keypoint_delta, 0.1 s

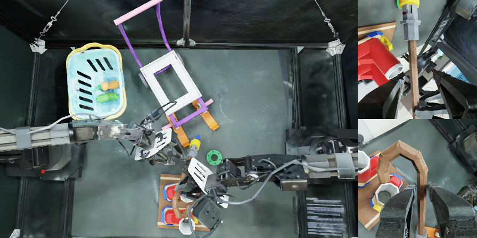R -5 638 -104, -72 61 -33, -64 -39 67, 14. L -15 674 -19, 71 60 -36, 70 -63 35, 36. Camera 866, -1 99 15, 100 1 0

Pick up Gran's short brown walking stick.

R500500500491494509509505491 L499504500501501501493506499
